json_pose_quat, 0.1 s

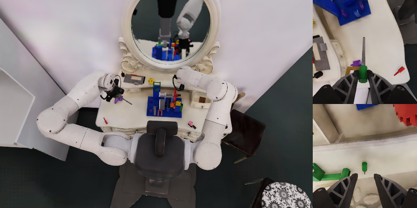R 595 -157 145, 48 -12 -87, 25 97 0, 33. L 387 290 230, 19 -10 -98, -94 28 -21, 15. Camera -199 12 1242, 47 2 -88, 6 -100 1
{"right": {"position": [0.595, -0.157, 0.145], "rotation": [0.256, 0.124, 0.958, -0.031], "gripper": 0.033}, "left": {"position": [0.387, 0.290, 0.230], "rotation": [0.048, -0.592, 0.798, -0.098], "gripper": 0.015}}

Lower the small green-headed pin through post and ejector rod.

{"right": {"position": [0.600, -0.159, 0.134], "rotation": [0.255, 0.124, 0.958, -0.032]}, "left": {"gripper": 0.000}}
